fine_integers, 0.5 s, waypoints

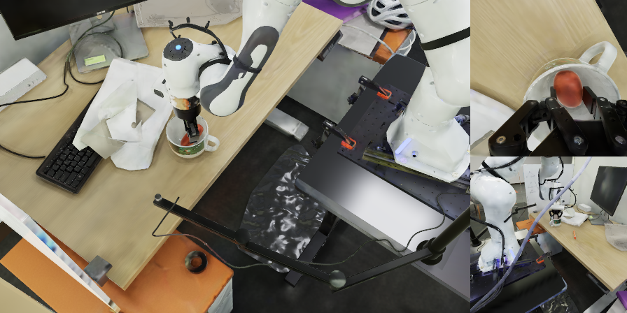R 524 317 66, -1 0 -100, -80 61 1, 43. Camera -9 835 1183, 30 -41 -86, -81 -59 0
52386,31747,6580,13899,-28082,-106,4291

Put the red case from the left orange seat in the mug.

53002,32106,5886,13936,-28136,-4,349
